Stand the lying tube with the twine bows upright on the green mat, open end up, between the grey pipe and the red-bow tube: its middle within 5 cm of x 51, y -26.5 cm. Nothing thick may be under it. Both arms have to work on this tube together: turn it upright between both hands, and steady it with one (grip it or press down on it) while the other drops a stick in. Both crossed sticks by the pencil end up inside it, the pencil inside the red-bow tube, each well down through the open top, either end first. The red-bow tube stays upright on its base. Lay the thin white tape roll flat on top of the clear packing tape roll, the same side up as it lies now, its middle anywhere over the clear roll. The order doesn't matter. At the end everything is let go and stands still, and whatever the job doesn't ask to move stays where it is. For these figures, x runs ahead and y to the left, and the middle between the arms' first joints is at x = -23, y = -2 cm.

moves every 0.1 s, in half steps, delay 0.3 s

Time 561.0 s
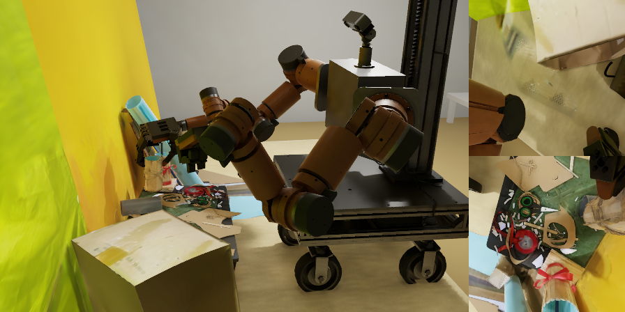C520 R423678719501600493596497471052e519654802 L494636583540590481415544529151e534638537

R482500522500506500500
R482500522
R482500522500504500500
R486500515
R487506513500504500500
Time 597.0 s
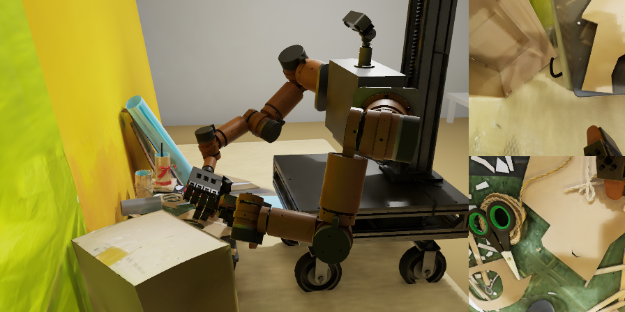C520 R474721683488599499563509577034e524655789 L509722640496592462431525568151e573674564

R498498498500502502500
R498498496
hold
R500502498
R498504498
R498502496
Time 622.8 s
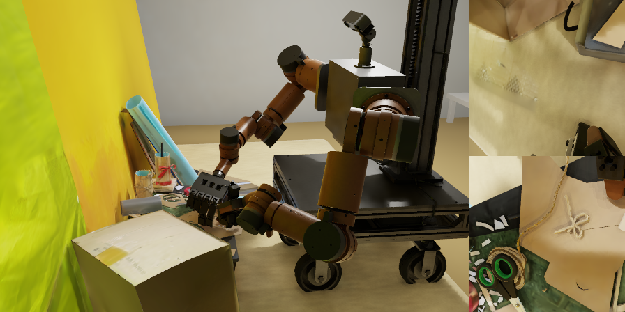C520 R482725678502600508580494559034e527657794 L520717643538589476418545536151e571670545

L505498513500494500500
L505500511
L503500510500498500500
L503500508
L501500506502498500500
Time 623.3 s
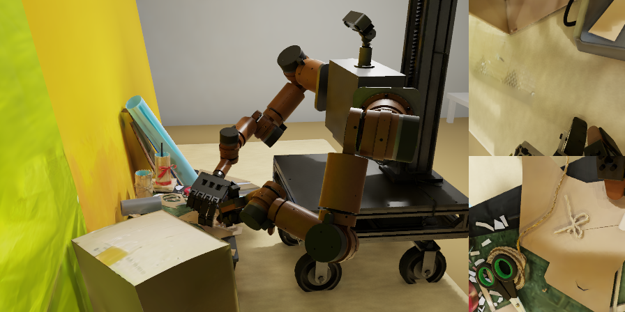C520 R482725678502600508580494559034e527657794 L522717647539589478416545532151e573671548

L501500506e522512520
L503500506500498500500e524512525
L503500508
L501502506500498500500
L502502504
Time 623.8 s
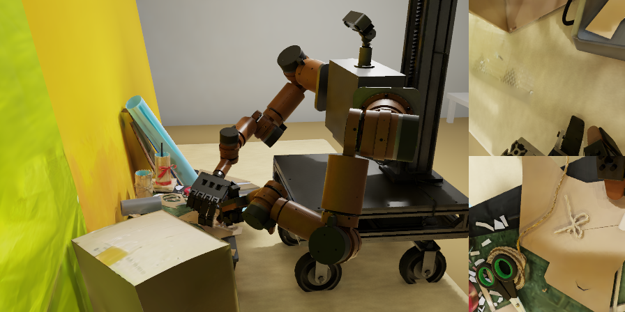C520 R482725678502600508580494559034e527657794 L522718649539589479416544531150e576673552

L502500504500498500500
L501500506e514506518
L501502506e516508518
L503500506500498498500
L504500504
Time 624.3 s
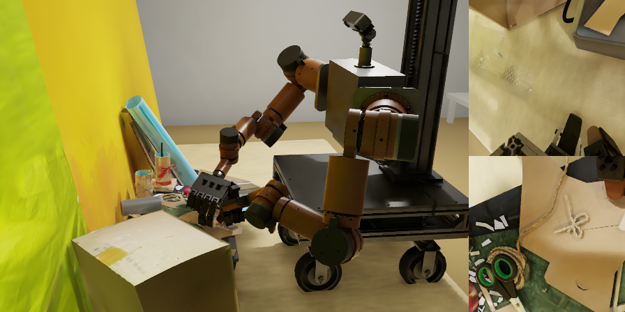C520 R482725678502600508580494559034e527657794 L522718650540589479415545529150e578674554

L502502504500498500500
L502502504
L501500506500498500500
L501500506
hold
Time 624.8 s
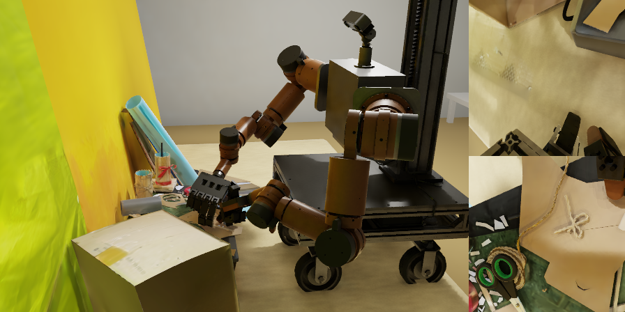C520 R482725678502600508580494559034e527657794 L523718651541589480415545528150e580675557

Le513504507
Le511504507
hold
hold
hold
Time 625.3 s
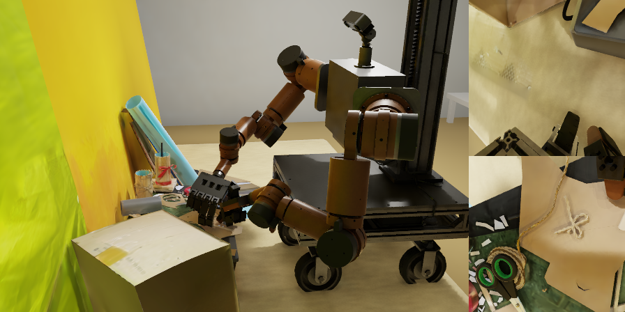C520 R482725678502600508580494559034e527657794 L523718652541589480415545527150e581676559

hold
hold
hold
hold
hold
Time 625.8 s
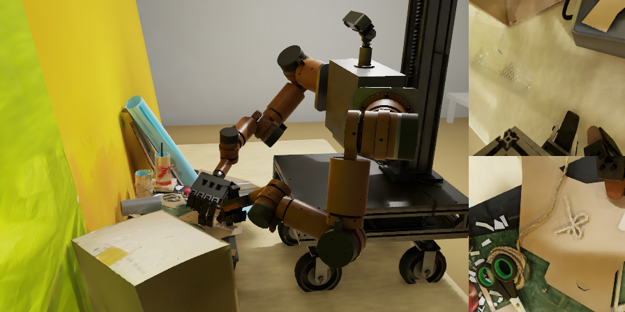C520 R482725678502600508580494559034e527657794 L523718652541589480415545527150e582676559

hold
L500502500
L500504498502498502500
L500506498
L502506498
L500504500
hold
L500504500
L500504500
L500500500
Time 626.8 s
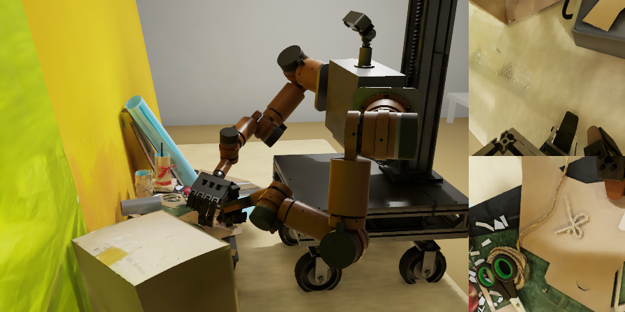C520 R482725678502600508580494559034e527657794 L523719652540590481414544527151e583676559

hold
hold
hold
hold
hold
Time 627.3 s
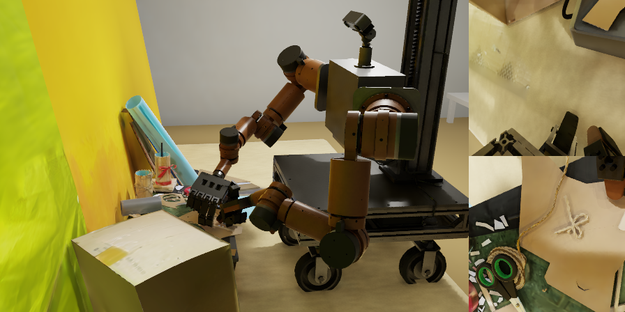C520 R482725678502600508580494559034e527657794 L523720652540590481414544527151e583676558

hold
L497502494500502500500
L495502485500506498500
L494502481498506498500
L494502483498506500500
L494500483
L494500483500504500500
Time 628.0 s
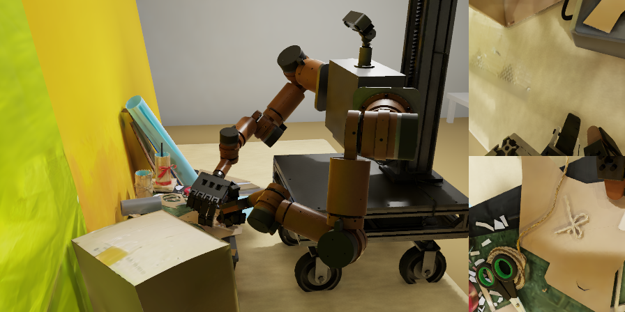C520 R482725678502600508580494559034e527657794 L523720650540589480415545529151e581675556

L497502490
L497502492500502500500
L497500490500504500500e484492478
L497500490e482490478
L495500489500504500500
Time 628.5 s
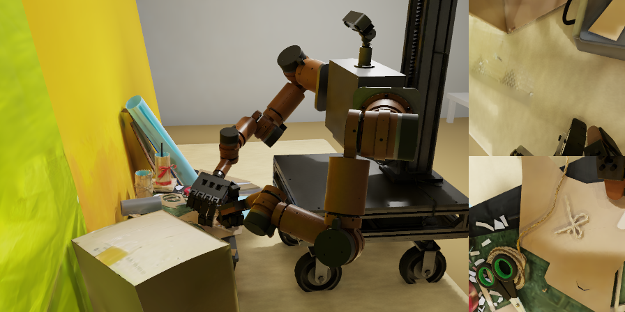C520 R482725678502600508580494559034e527657794 L521720647539589478416545532151e578674552

L497500492
L497502492
L497502492500502500500
L497500494
L499500494500502500500
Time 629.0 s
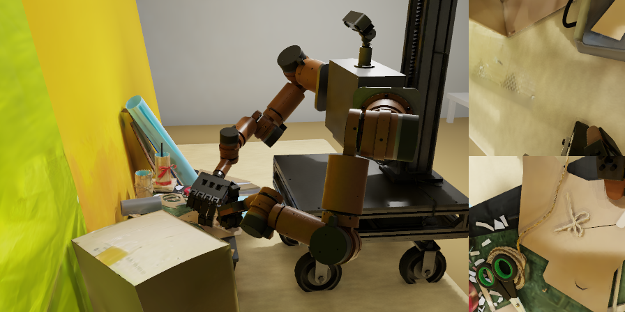C520 R482725678502600508580494559034e527657794 L520720644539589477417545534151e575672549

L499500494
L499500494500502500500
L498500496e489492489
L498500496e487492489
L498500496498502500500
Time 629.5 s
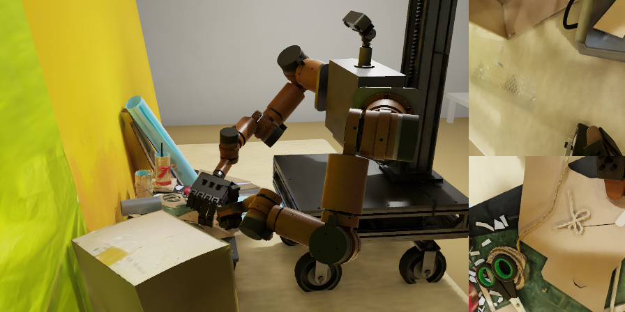C520 R482725678502600508580494559034e527657794 L520720642538589477418545536151e574672547

L498500496
L498500496500502500500
L498502496
L498502496
L498500496500502500500
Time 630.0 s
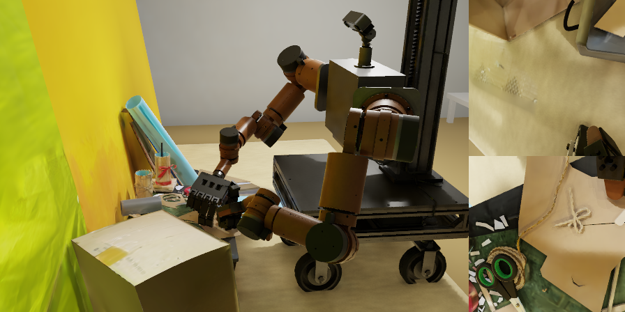C520 R482725678502600508580494559034e527657794 L519720642538589476419545537151e572670545

L498500496
L498500496
hold
Le493494491
Le493494491
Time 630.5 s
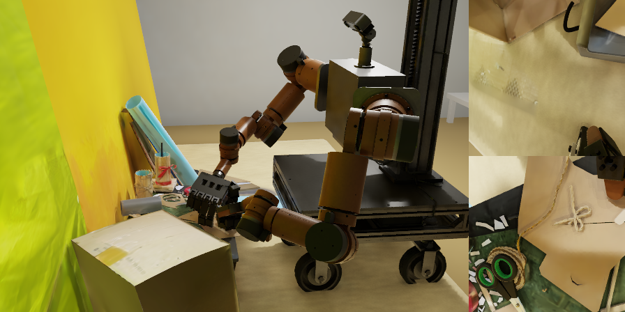C520 R482725678502600508580494559034e527657794 L519720641538589475419545538151e571670544

hold
hold
hold
hold
hold
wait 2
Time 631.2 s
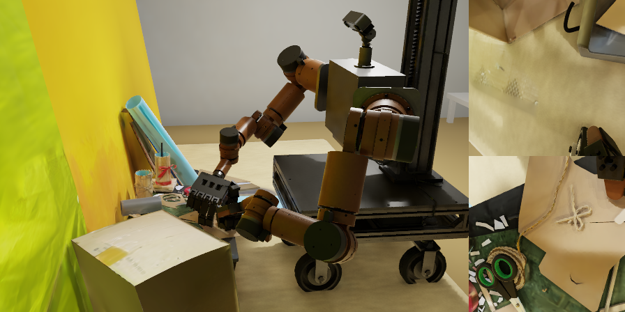C520 R482725678502600508580494559034e527657794 L519720640538589475419545538151e571669543

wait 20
L500494502
L502490502
L500494500
L498494500
L500492500
L500494498
L496498498
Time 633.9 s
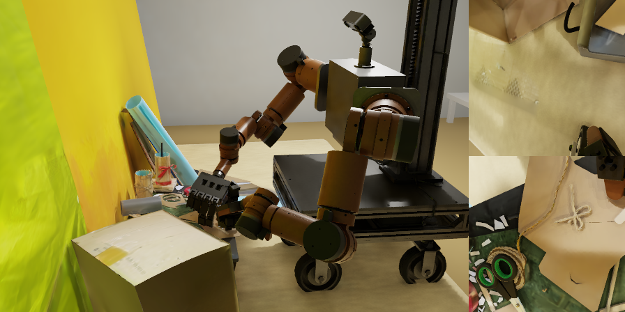C520 R482725678502600508580494559034e527657794 L519719640538589475419545538151e570669543

L494500497
L492500497
R500502500 L494498497500498500500e491492489
L494498497e491492487
L494500495
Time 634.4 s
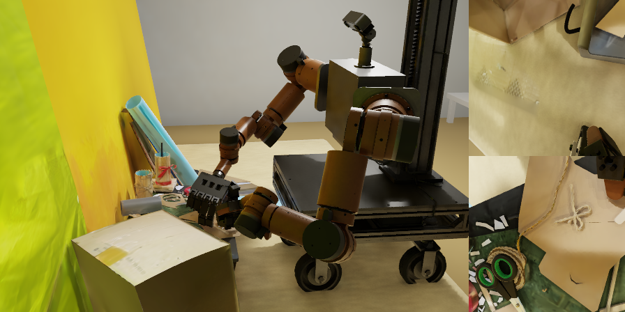C520 R482725678502600508580494559034e527657794 L518718640538589475419545538151e569668543

L496500498
L496502498
L496500498
L496500498
L494500497
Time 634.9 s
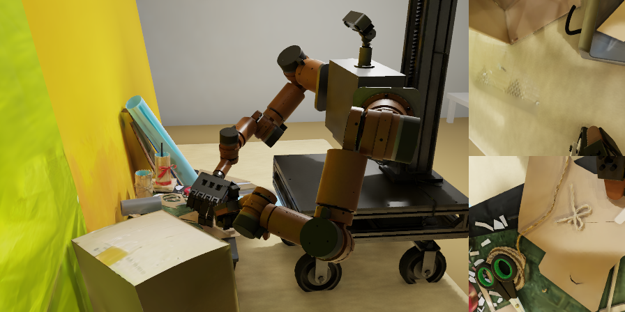C520 R482726678502600508580494559034e527658794 L517718639538589476419545537151e568667541

L494500497
R500502500 L496500498
L496502498
L496502498e493492491
Le491492491
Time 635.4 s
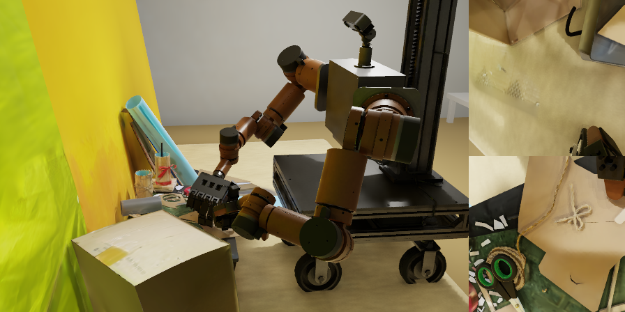C520 R482726678502600508580494559034e527658794 L516718639538589476419545537151e567667541

hold
hold
hold
hold
hold
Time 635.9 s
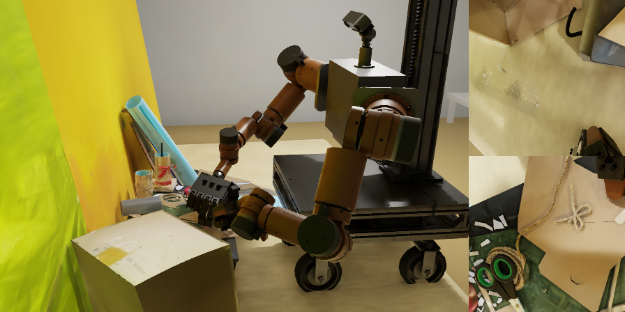C520 R482726678502600508580494559034e527658793 L515718638538589476419545537151e566666540

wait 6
L498502500
L498504500
L500502500500498502500
L500502500
L500504500
L500504500
L500504500
L500504500
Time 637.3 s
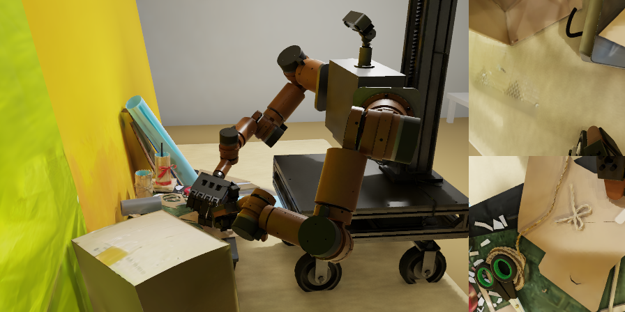C520 R482726678502600508580494559034e527658793 L515719638538589476418544536151e567666540

L500504500
L500504500
L500500500
hold
hold
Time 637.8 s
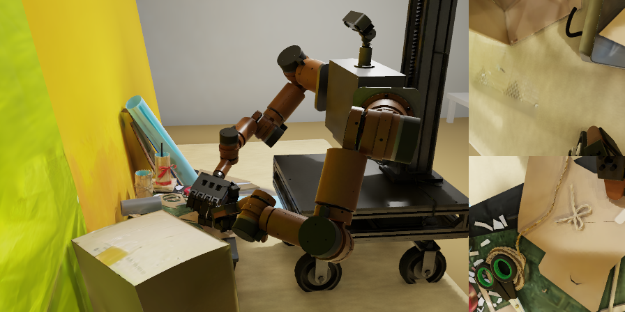C520 R482726678502600508580494559034e527658793 L515720638538589476418544536151e567666540

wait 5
L500502496500502500500
L501502490500504498500
L501502492
L501500494500502500500
L503500492500504500500
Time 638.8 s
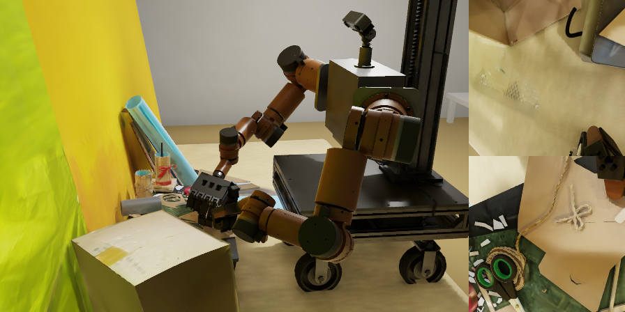C520 R482726678502600508580494559034e527658793 L515720638537589475419544537151e567666540

L503500494
L501500494
L501500492500502500500
L503502494
L503502494500502500500
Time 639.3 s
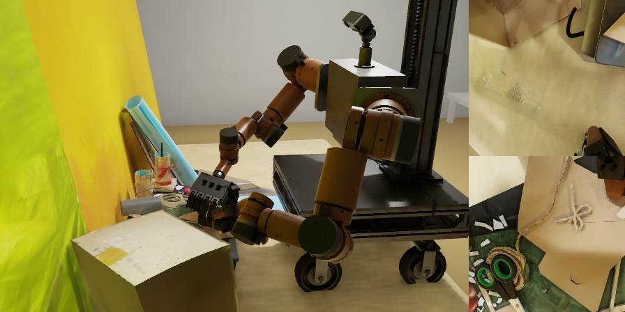C520 R482726678502600508580494559034e527658793 L515720636537589475420545539151e566666538

L503500494
L501500494500502500500
L500500496
L502500496500502500500
L503500494
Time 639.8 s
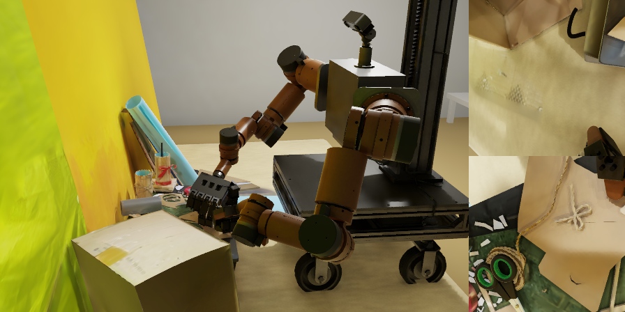C520 R482726678502600508580494559034e527658793 L516720634537589474420545541151e567665537

L501500494
L500500496500502500500e493492491
L502500498e493492493
L502502496
L502502496500502500500
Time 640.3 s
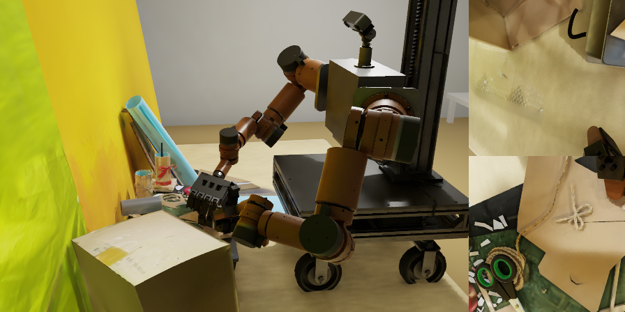C520 R482726678502600508580494559034e527658793 L516720633536589474421544542151e567665536

L503500494
L503500494500502500500
hold
hold
hold
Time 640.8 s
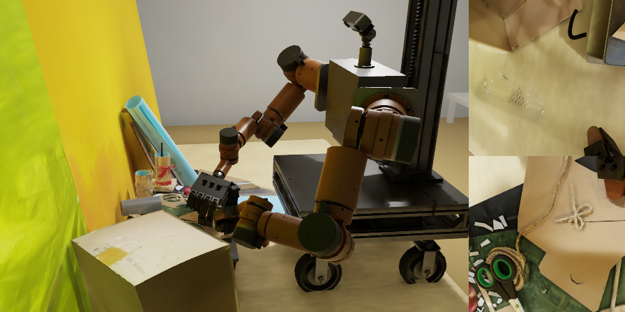C520 R482726678502600508580494559034e527658793 L516720632535590473421544543151e566664534

hold
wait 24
L498500496
L499500494500502500500
L499500494
L499500494500502498500
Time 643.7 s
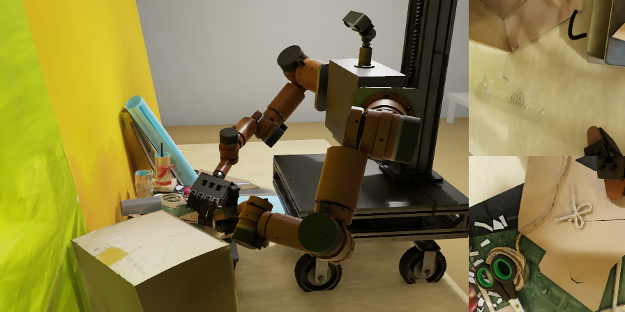C520 R482726678502600508580494559034e527658793 L516720631535590473422544544151e566663534

L499500492
L499500494500502500500
L498500496
L498500496
L499500494500502500500
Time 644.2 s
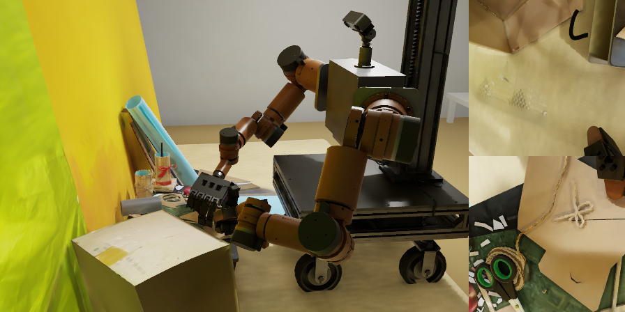C520 R482726678502600508580494559034e527658793 L516720630536589472423545545151e566663533

L499500494
L498500496
L498500496498502500500
L498500496
L498500496
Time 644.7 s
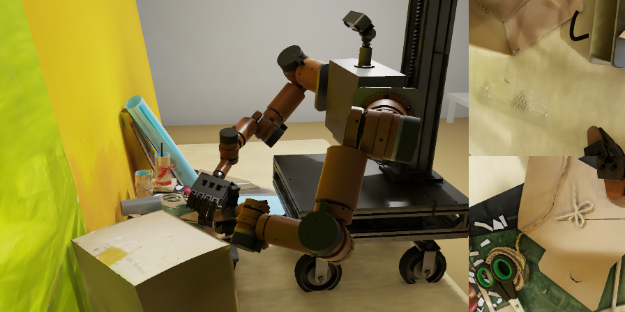C520 R482726678502600508580494559034e527658793 L516720628535589472424545546151e565663533

L499500494500502502500
L499500494
L498500496
hold
hold
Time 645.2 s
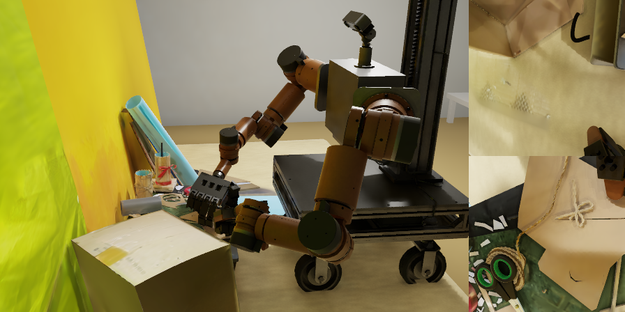C520 R482726678502600508580494559034e527658793 L516720627534589471424545547151e565662532

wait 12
L500500498
L500500496
L500500496500502498500
hold
L498500498
L498500496
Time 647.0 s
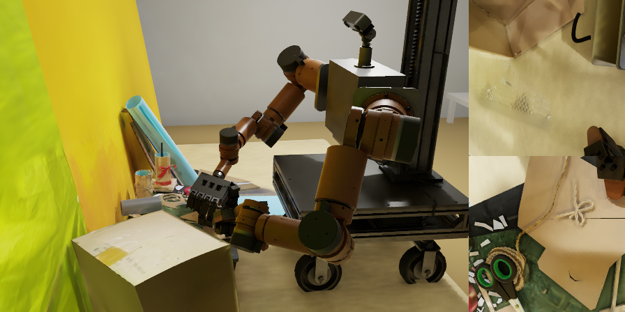C520 R482726678502600508580494559034e527658793 L516720626534589470424545548151e565662532

L501500494
hold
L500500498500502500500
L498500496
L498500496
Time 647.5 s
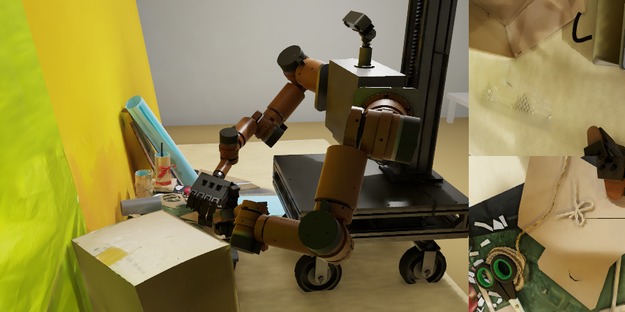C520 R482726678502600508580494559034e527658793 L515720625535589470425545548151e565662532

hold
hold
hold
hold
hold
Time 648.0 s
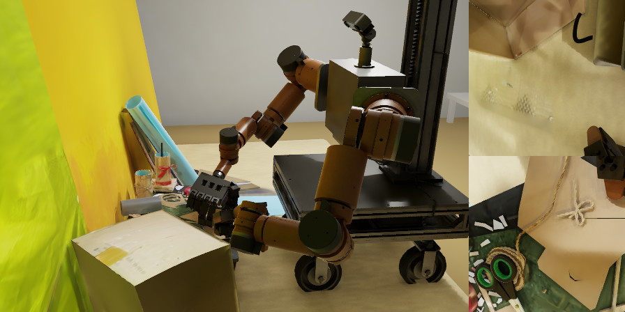C520 R482726678502600508580494559034e527658793 L515720625534589470425545549151e565662531

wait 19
L500496500
L498494500
L498492500
L500490500
L506492497
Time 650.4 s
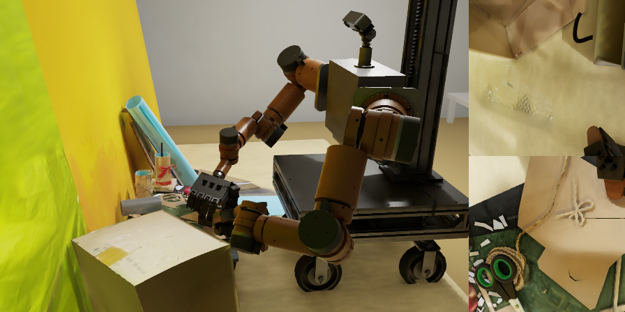C520 R482726678502600508580494559034e527658793 L515719625534589470425545549151e565661531

L511496493
L511500491500498500500
L511498493500496500500
L511498495
L509500495500498502500
